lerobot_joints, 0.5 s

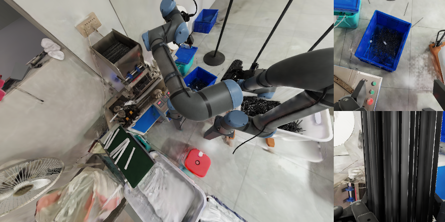R joints -91 -96 -144 -4 151 28, 387 -130 873, 23 87 -44, -12 -43 -90, 72. L joints -49 -57 -111 -87 67 42, 391 245 1090, 43 -15 -89, -10 -99 12, 88. Camera -305 32 1575, 30 29 -91, 36 -92 -18
{"right_j1.pos": -91.4, "right_j2.pos": -96.3, "right_j3.pos": -143.9, "right_j4.pos": -4.4, "right_j5.pos": 151.1, "right_j6.pos": 27.9, "right_grip.pos": 82, "left_j1.pos": -48.7, "left_j2.pos": -57.3, "left_j3.pos": -111.0, "left_j4.pos": -87.1, "left_j5.pos": 66.7, "left_j6.pos": 41.5, "left_grip.pos": 100}

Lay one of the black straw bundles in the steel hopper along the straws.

{"right_j1.pos": -91.4, "right_j2.pos": -96.3, "right_j3.pos": -143.9, "right_j4.pos": -4.4, "right_j5.pos": 151.1, "right_j6.pos": 27.9, "right_grip.pos": 37, "left_j1.pos": -70.0, "left_j2.pos": -86.0, "left_j3.pos": -104.7, "left_j4.pos": -98.7, "left_j5.pos": 46.3, "left_j6.pos": 42.5, "left_grip.pos": 100}
